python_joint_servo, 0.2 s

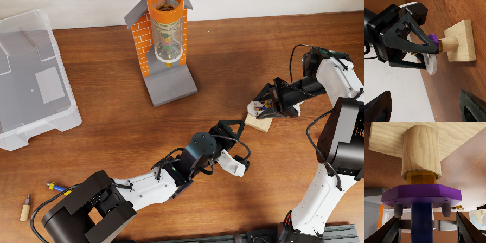R joints -15 121 90 -74 -43 69, 363 -223 89, -1 71 -71, -100 -1 1, 48. L joints -54 101 43 39 -1 91, 287 -137 132, 56 -76 -33, -20 27 -94, 60. Camera 23 29 893, 37 -3 -93, -8 -100 0
right.servo_j([-0.255, 2.104, 1.566, -1.285, -0.744, 1.212])
right.gripper.move(0.048)
left.servo_j([-0.947, 1.756, 0.758, 0.678, -0.013, 1.590])
left.gripper.move(0.060)

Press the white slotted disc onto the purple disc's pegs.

right.servo_j([-0.253, 2.102, 1.592, -1.296, -0.737, 1.192])
right.gripper.move(0.037)
